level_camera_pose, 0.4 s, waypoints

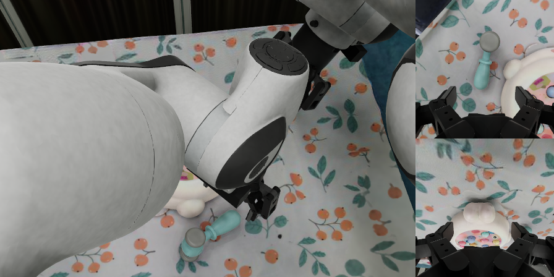R 123 717 466, -47 85 -25, 47 0 -88, 85. L 37 726 266, -13 98 -15, -76 0 65, 85. Camera 834, 0 89 46, 100 0 0
R531679367453585475547500412085 L509681316487598485424500565085

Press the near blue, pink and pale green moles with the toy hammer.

R528683368449582472549500413085 L512687317484598486434500575085
